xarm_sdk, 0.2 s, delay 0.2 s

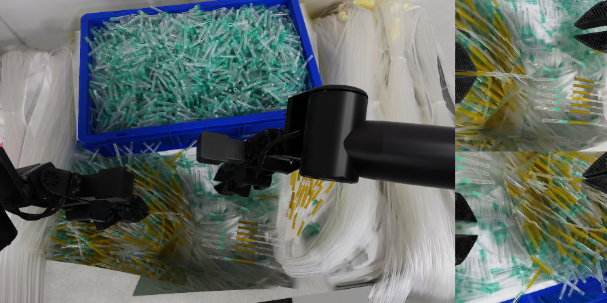R 346 58 101, -5 43 -90, 99 13 0, 13. L 257 216 113, 6 -43 -90, -99 -14 0, 4. Camera 157 17 803, 35 5 -93, 14 -99 0
right.set_servo_cartesian([345.7, 58.2, 101.3, 179.9, -25.9, 97.2])
right.set_gripper_position(106)
left.set_servo_cartesian([257.4, 216.4, 113.3, 179.8, -25.7, -81.6])
left.set_gripper_position(30)

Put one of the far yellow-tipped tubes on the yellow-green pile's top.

right.set_servo_cartesian([323.4, 58.3, 87.9, 179.8, -26.1, 98.2])
right.set_gripper_position(102)
left.set_servo_cartesian([248.1, 240.9, 115.5, 179.9, -25.7, -81.8])
left.set_gripper_position(0)
